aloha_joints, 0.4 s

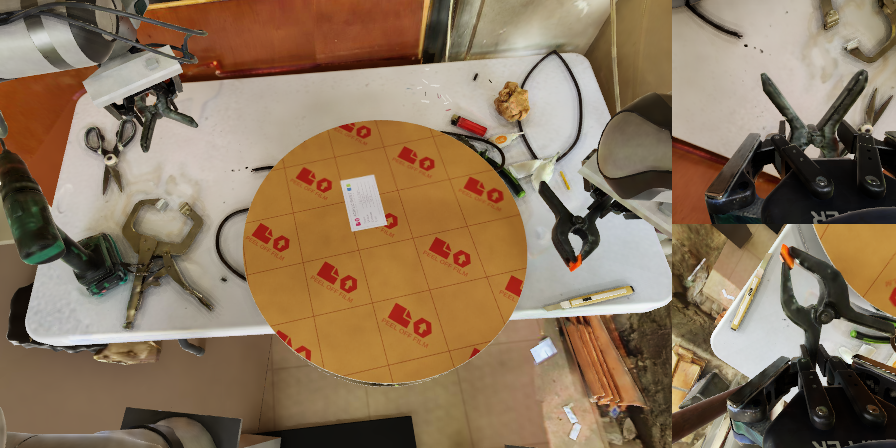R joints -11 -8 7 -150 1 142 36, 427 -337 144, 0 0 -100, 66 75 0, 16. L joints 5 17 7 -117 -3 135 -21, 578 428 138, 0 0 -100, -58 81 0, 63. Camera 93 21 763, 41 8 -91, 9 -100 -5
[0.090, 0.301, 0.127, -2.049, -0.056, 2.355, -0.370, 0.72, -0.193, -0.139, 0.122, -2.611, 0.014, 2.482, 0.632, 0.18]

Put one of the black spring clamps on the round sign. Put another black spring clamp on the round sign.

[0.019, 0.239, 0.101, -2.147, -0.036, 2.391, -0.484, 0.26, -0.165, -0.191, 0.162, -2.672, 0.039, 2.489, 0.638, 0.00]
